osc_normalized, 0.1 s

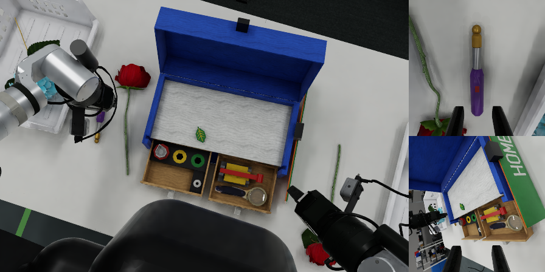R 261 -190 215, 43 63 -65, -24 -61 -75, 37. L 357 355 65, 0 1 -100, -19 98 0, 35. Camera 168 -9 1071, 19 6 -98, 30 -95 0

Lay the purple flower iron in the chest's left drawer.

[0.000, 0.000, 0.000, 0.000, 0.000, 0.000, 0.17, -0.003, 0.003, -0.032, 0.000, 0.000, 0.000, 0.25]
